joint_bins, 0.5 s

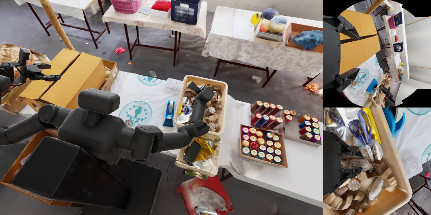R joints -47 -40 33 -58 20 21 73, 597 -396 40, 24 21 -95, 91 -40 14, 39. L joints 64 48 119 -137 83 74 -43, 267 429 430, 75 -32 -58, -41 -91 -2, 108. Camera -215 -385 1190, 50 17 -85, 33 -95 0

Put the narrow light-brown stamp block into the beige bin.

127 129 129 129 128 128 128 0 128 128 128 128 128 128 128 255
